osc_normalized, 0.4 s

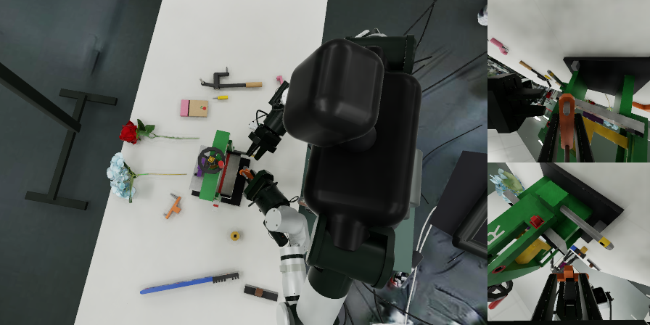R 220 -49 139, 41 82 -40, -72 2 -70, 29. L 214 30 145, 56 -57 -60, 41 82 -40, 18. Camera 198 234 1250, 5 -22 -97, -98 -22 0

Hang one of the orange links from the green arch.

[0.002, 0.001, 0.002, 0.000, 0.000, 0.000, 0.33, -0.005, 0.073, 0.116, -0.069, 0.055, -0.016, 1.00]
